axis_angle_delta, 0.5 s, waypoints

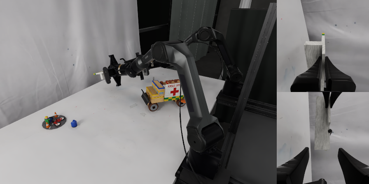R 543 -46 148, 80 56 -20, 30 -9 95, 55. L 582 92 164, 93 -18 -32, 31 -8 95, 5. Camera -47 715 497, 50 -73 -47, -83 -56 0

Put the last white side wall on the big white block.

right position: 3.9 2.6 -1.1; rotation: -0.21 0.79 -0.57 0.4; gripper: 5.6
left position: 0.0 0.0 0.0; rotation: -0.93 0.19 0.31 0.1; gripper: 0.0
